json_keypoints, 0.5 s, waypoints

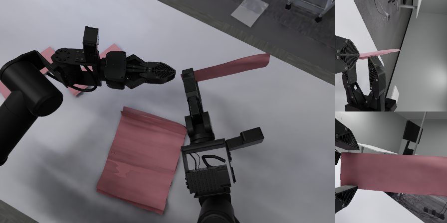R 462 -19 175, 79 57 -22, -4 -31 -95, 66. L 445 31 188, 44 -89 -13, -87 -45 21, 0. Camera 270 -54 748, 15 8 -98, 47 -88 0
{"right": {"points": [366.9, -87.2, 201.4, 463.8, -5.6, 216.3, 460.7, -32.7, 134.4]}, "left": {"points": [392.8, 137.5, 203.2, 436.6, 26.1, 190.3, 453.9, 35.2, 186.1]}}

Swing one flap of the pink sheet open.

{"right": {"points": [367.3, -87.2, 204.4, 470.0, -14.6, 218.0, 456.1, -24.4, 139.9]}, "left": {"points": [401.4, 130.6, 200.6, 442.1, 17.8, 189.6, 459.7, 26.4, 185.4]}}
